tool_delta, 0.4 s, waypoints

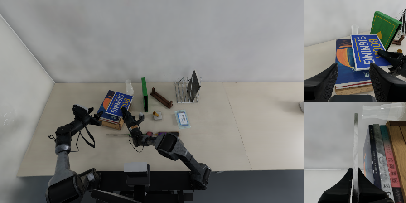R -170 880 484, -48 -4 87, -6 100 1, 6. L -306 787 421, 37 47 80, 91 -1 -41, 55. Camera 1043, 1 85 53, 100 -1 0

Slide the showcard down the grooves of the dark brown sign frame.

R592389508485488462494 L500500500500500500501
